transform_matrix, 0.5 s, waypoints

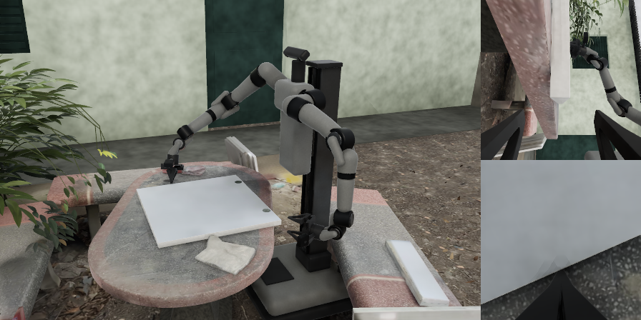R 528 -209 24, 17 34 -92, 93 -38 3, 0. L 163 337 11, 65 -76 0, 0 0 100, 60. Camera 854 1707 839, -31 -89 -34, -94 33 0
right matrix: 0.336 0.926 0.170 0.528 0.861 -0.375 0.343 -0.209 0.382 0.031 -0.924 0.024; gripper: 0.000
left matrix: 0.763 -0.005 0.647 0.163 0.647 -0.003 -0.763 0.337 0.005 1.000 0.001 0.011; gripper: 0.060

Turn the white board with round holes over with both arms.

right matrix: 0.333 0.930 0.154 0.524 0.850 -0.366 0.380 -0.193 0.410 0.004 -0.912 0.036; gripper: 0.030
left matrix: 0.765 -0.008 0.645 0.163 0.645 -0.009 -0.765 0.337 0.012 1.000 -0.001 0.011; gripper: 0.059
